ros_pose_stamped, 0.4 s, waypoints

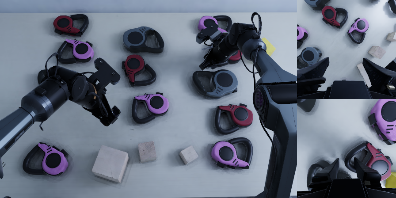R 510 -236 27, 20 15 -97, 61 -79 0, 45. L 294 120 146, 19 -19 -96, -71 -70 0, 99. Camera 1 5 851, 40 -2 -92, 0 -100 2
right_pose: {position: {x: 0.5096, y: -0.2357, z: 0.0267}, orientation: {x: -0.939, y: -0.320, z: -0.118, w: 0.040}}
right_gripper: {position: 0.0451}
left_pose: {position: {x: 0.2936, y: 0.1203, z: 0.1456}, orientation: {x: 0.913, y: -0.384, z: 0.124, w: 0.053}}
left_gripper: {position: 0.0987}

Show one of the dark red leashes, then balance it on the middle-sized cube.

right_pose: {position: {x: 0.5107, y: -0.2335, z: 0.0219}, orientation: {x: -0.939, y: -0.319, z: -0.120, w: 0.041}}
right_gripper: {position: 0.0000}
left_pose: {position: {x: 0.2936, y: 0.1203, z: 0.1456}, orientation: {x: 0.913, y: -0.384, z: 0.125, w: 0.053}}
left_gripper: {position: 0.0998}
